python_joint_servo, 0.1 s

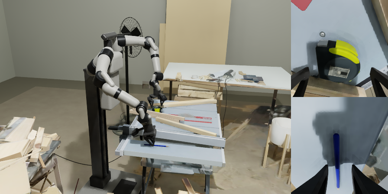R joints -43 59 -58 -81 -105 -46 0, 442 -332 18, 24 11 -97, -19 98 6, 34. L joints -88 32 -118 -96 107 35 12, 303 162 56, -1 0 -100, -62 -79 1, 89. Camera 886 -1646 819, -33 88 -34, 94 35 0
right.servo_j([-0.759, 1.022, -1.009, -1.419, -1.837, -0.801, 0.006])
right.gripper.move(0.034)
left.servo_j([-1.544, 0.565, -2.067, -1.676, 1.860, 0.613, 0.214])
left.gripper.move(0.089)

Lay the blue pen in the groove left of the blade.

right.servo_j([-0.753, 1.016, -1.008, -1.409, -1.845, -0.790, 0.007])
right.gripper.move(0.035)
left.servo_j([-1.504, 0.546, -2.074, -1.649, 1.831, 0.593, 0.213])
